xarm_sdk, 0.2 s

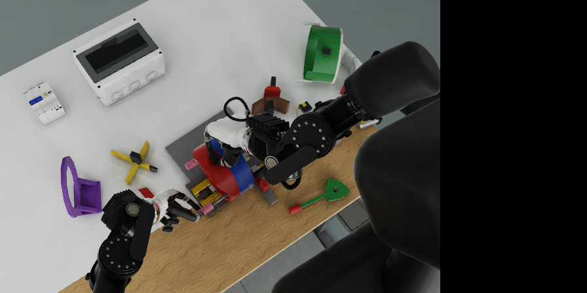R 402 26 181, -10 73 -67, 99 13 0, 14, tips -110 118 150, -123 159 165, -106 114 121, -122 112 104, -143 110 95. L 341 101 98, -40 -84 -37, 76 -7 -64, 14, tips 48 118 186, 51 169 197, 52 125 145, 71 130 131, 93 133 126. Camera 27 244 1173, 36 -22 -91, -52 -85 0
right.set_servo_cartesian([402.0, 26.4, 181.0, -179.9, -47.6, 97.6])
right.set_gripper_position(130)
right.move_thumb(-109.5, 117.7, 150.4)
right.move_index(-122.6, 158.7, 165.5)
right.move_middle(-106.3, 114.0, 121.1)
right.move_ring(-122.0, 112.1, 104.1)
right.move_little(-143.3, 110.0, 95.2)
left.set_servo_cartesian([340.9, 101.3, 97.6, -120.2, 41.8, 133.4])
left.set_gripper_position(127)
left.move_thumb(48.4, 117.8, 186.0)
left.move_index(51.4, 169.0, 196.6)
left.move_middle(52.4, 124.8, 144.7)
left.move_ring(70.6, 129.6, 131.2)
left.move_little(92.7, 133.1, 125.7)

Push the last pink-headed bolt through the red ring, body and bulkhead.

right.set_servo_cartesian([403.7, 26.4, 181.1, -180.0, -47.7, 97.6])
right.set_gripper_position(0)
right.move_thumb(-110.0, 117.0, 150.5)
right.move_index(-122.5, 158.6, 165.5)
left.set_servo_cartesian([343.0, 98.9, 98.9, -120.1, 42.0, 133.4])
left.set_gripper_position(46)
left.move_thumb(48.4, 117.3, 186.1)
